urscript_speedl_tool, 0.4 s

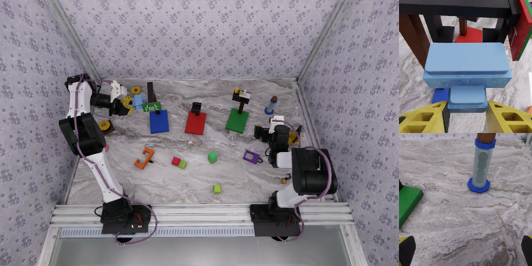R 328 886 549, 9 45 89, 100 -4 -8, 93. L -299 766 586, 83 53 18, 22 -1 -98, 31. Camera 957, -1 86 50, 100 1 0

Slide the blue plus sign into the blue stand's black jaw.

speedl(in_tool([0.000, 0.000, 0.000, 0.00, 0.00, 0.00]), a=5) # right
rq_move(0) # right
speedl(in_tool([0.011, 0.000, 0.019, -0.02, 0.01, 0.01]), a=5) # left
rq_move(201) # left
